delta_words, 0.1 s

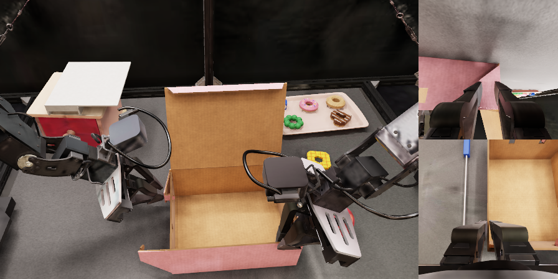R 109 459 263, -49 87 -5, -8 1 100, 3. L -90 479 376, 74 64 24, -30 0 95, 15. Camera 530, 0 69 73, 100 0 0

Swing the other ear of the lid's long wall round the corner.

R close 3 L left 6 up 28 near 24 cw 3 tipright 2 open 1
